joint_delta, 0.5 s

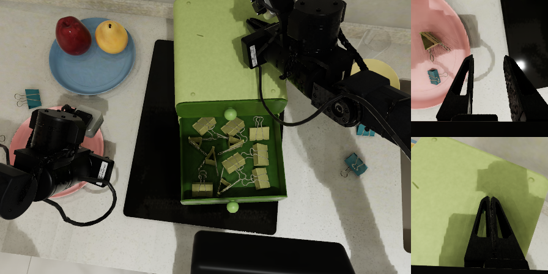R joints 36 121 -104 -3 -8 -8, 529 -12 238, 74 45 -50, 52 -86 0, 0. L joints -16 87 -36 -3 5 1, 302 259 108, 39 -10 -92, -26 -97 0, 28. Camera 170 40 760, 28 2 -96, 9 -100 0

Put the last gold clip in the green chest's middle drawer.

L643526566399419579501
